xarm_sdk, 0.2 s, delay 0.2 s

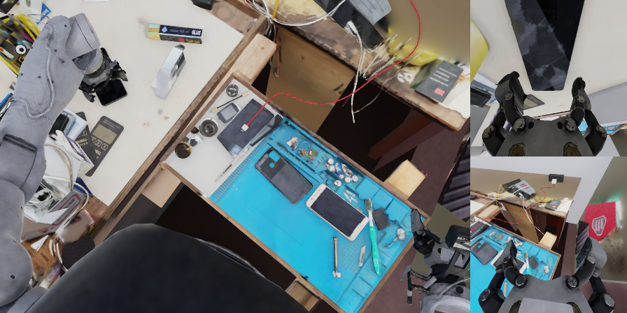R 459 -357 206, 93 23 -28, 24 -97 0, 120. L 421 499 19, 1 0 -100, 83 -56 1, 93. Camera 192 -13 1028, 21 11 -97, 47 -88 0
right.set_servo_cartesian([458.9, -357.0, 205.9, 179.7, -73.9, 14.3])
right.set_gripper_position(850)
left.set_servo_cartesian([421.4, 499.0, 18.8, 179.5, -0.2, 55.7])
left.set_gripper_position(660)

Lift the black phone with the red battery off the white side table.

left.set_servo_cartesian([420.2, 500.7, 10.4, 179.8, -0.4, 55.6])
left.set_gripper_position(630)
